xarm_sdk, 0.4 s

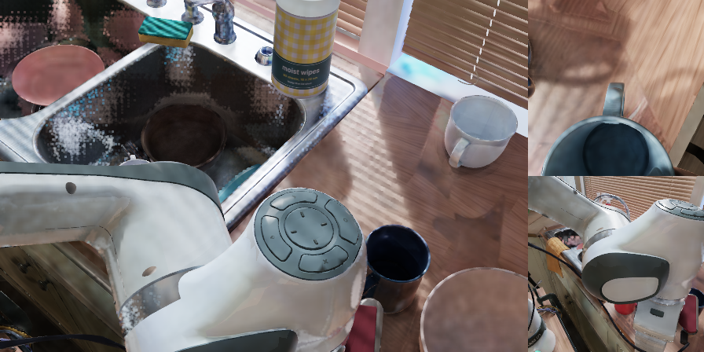R 269 -288 83, 7 4 -100, -89 -46 -8, 7. Camera 75 -394 716, 50 38 -78, 61 -79 0
arm.set_servo_cartesian([268.6, -287.9, 83.3, -175.4, 0.0, -62.8])
arm.set_gripper_position(75)

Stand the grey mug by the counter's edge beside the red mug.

arm.set_servo_cartesian([269.4, -283.0, 79.8, -174.8, 0.0, -61.0])
arm.set_gripper_position(486)
